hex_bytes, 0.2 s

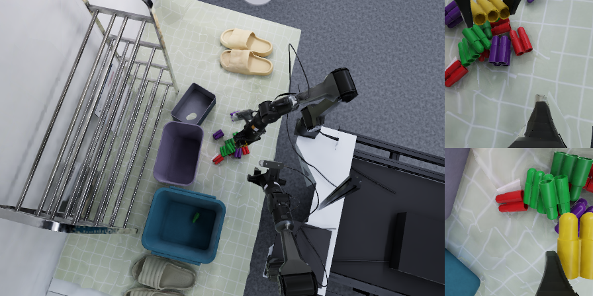R 85 1204 337, -31 91 -28, 85 40 35, 42. L 155 1179 221, -12 79 60, 98 21 -7, 45. Camera 1309, 0 97 26, 100 0 0

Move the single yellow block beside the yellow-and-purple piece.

7FC804818800800800FFF8008008008008008008E6
